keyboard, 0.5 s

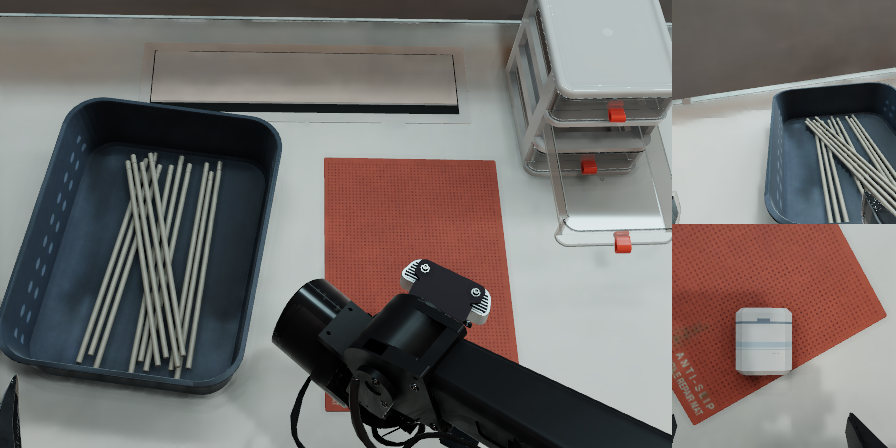R 103 761 265, 22 91 35, 88 -3 -48, 81. L -276 704 238, 12 7 99, 99 6 -13, 88. Camera 861, 4 87 49, 100 -5 0

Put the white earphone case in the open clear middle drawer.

R> d8 f49 w23 x13
